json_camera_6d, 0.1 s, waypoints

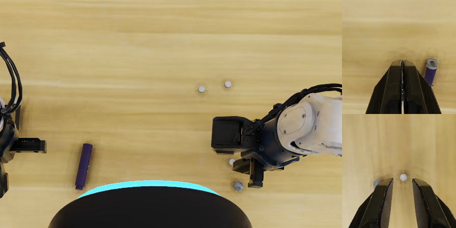R 83 54 833, -39 26 88, 8 -95 31, 19. L -204 49 834, -1 33 94, -100 1 -1, 0. Camera 842, 1 -30 -95
{"right": {"position": [0.083, 0.054, 0.833], "rotation": [-0.918, -0.194, -0.347, 0.083, -0.947, 0.311], "gripper": 0.019}, "left": {"position": [-0.204, 0.049, 0.834], "rotation": [0.010, 0.945, -0.328, -1.000, 0.007, -0.009], "gripper": 0.000}}

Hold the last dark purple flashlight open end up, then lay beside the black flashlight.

{"right": {"position": [0.083, 0.053, 0.833], "rotation": [-0.922, -0.190, -0.337, 0.083, -0.948, 0.309], "gripper": 0.019}, "left": {"position": [-0.195, 0.045, 0.819], "rotation": [0.171, 0.912, -0.373, -0.984, 0.180, -0.011], "gripper": 0.045}}
